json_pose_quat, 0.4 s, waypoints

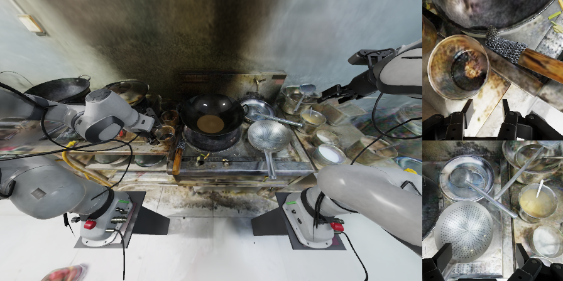R 351 -537 349, 51 1 -86, -1 -100 -2, 88. L 316 304 115, 27 -10 -96, -81 -56 -17, 45. Camera -120 -16 645, 63 0 -77, 1 -100 0
{"right": {"position": [0.351, -0.537, 0.349], "rotation": [0.006, -0.965, 0.009, -0.264], "gripper": 0.088}, "left": {"position": [0.316, 0.304, 0.115], "rotation": [0.020, -0.872, 0.468, -0.145], "gripper": 0.045}}

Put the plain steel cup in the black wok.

{"left": {"position": [0.356, 0.265, 0.101], "rotation": [0.020, -0.872, 0.467, -0.145], "gripper": 0.044}}
